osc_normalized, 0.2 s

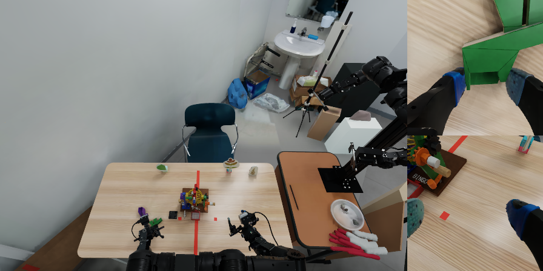R 253 -225 195, 81 41 -43, 45 -89 0, 75. L 210 244 15, 23 11 -97, 42 -91 -1, 37. Camera -68 -62 1273, 62 0 -78, -1 -100 -1

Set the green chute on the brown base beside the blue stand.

[0.005, 0.053, 0.003, -0.082, -0.099, 0.137, 0.24, -0.002, 0.008, 0.064, 0.001, 0.004, 0.001, 1.00]
